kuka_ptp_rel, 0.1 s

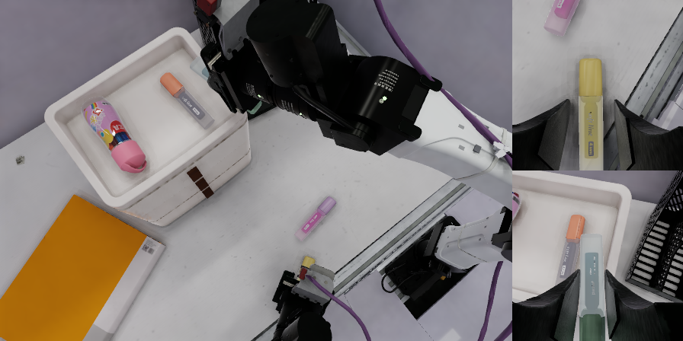R joints 25 97 102 -30 8 8, 458 -111 328, 87 25 -42, 25 -97 -5, 24. L joints -75 93 32 25 -12 -12, 124 -54 20, 40 -71 -58, -85 -52 5, 46. Camera 211 0 753, 22 -16 -96, -60 -80 -1

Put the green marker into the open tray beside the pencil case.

R: PTP_REL {A1 1.46, A2 2.89, A3 3.33, A4 -1.04, A5 1.86, A6 1.23}
R: GRIP(0.0)
L: GRIP(45.9)
